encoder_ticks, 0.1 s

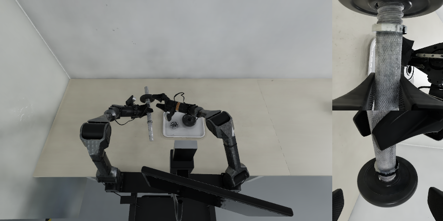R joints 28 131 -78 -53 -53 -63, 435 92 145, 38 91 -16, -3 18 98, 97. L joints -3 104 -52 -80 45 48, 374 132 129, 36 -71 -61, 5 -64 77, 24. Camera -160 38 1046, 51 0 -86, 0 -100 1
2370,3538,1158,1445,1450,1334,97,2012,3229,1458,1134,2558,2596,24

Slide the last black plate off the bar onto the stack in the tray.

2371,3541,1151,1443,1452,1337,98,2012,3229,1458,1134,2558,2596,0
